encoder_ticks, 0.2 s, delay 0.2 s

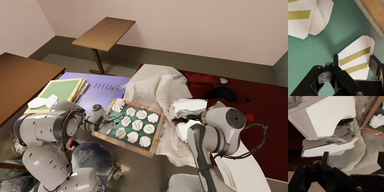R joints -4 -64 -8 -161 -2 126 -8, 348 -364 401, 49 2 -87, 2 100 3, 89. L joints 13 15 -14 -149 11 164 -42, 431 281 15, 0 -1 -100, -51 86 -1, 60. Camera -48 -64 1094, 62 3 -78, 3 -100 -1
2005,1321,1959,221,2023,3484,1957,89,2195,2222,1894,349,2171,3911,1566,60

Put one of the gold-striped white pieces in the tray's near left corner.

2005,1321,1959,221,2023,3484,1957,89,2193,2227,1898,350,2181,3917,1555,27
